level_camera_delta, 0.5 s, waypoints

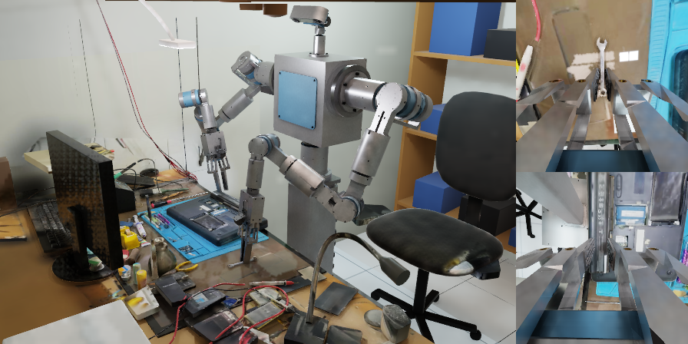R -138 682 1695, 18 96 -21, -76 0 -65, 23. L -40 755 1289, -11 99 -8, -48 1 88, 11. Camera 773, 0 34 94, 100 0 0

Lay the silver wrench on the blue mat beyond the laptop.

R500500500500500500501 L489478505501500501491
